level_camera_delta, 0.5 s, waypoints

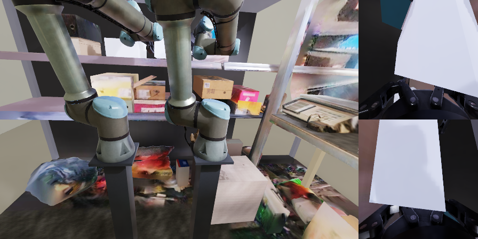R 38 -70 1117, -31 34 89, -3 -94 35, 72. L -175 -72 1127, 23 50 83, 4 85 -53, 72. Camera -2, 2 36 93, 100 -5 0

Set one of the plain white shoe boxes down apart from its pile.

R497507499500499500499 L504505499500501499501
